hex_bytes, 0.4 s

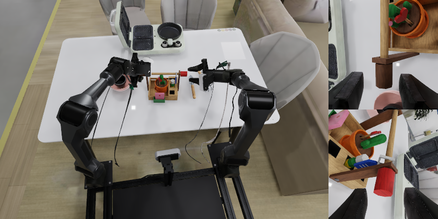R 131 720 613, -81 41 42, -15 -84 52, 38. L -119 702 615, 24 80 55, -5 58 -81, 38. Camera 885, -1 87 50, 100 1 0

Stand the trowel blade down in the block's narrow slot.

80376571D8A460D51D8997F28057FC7F77FB7FD8B2
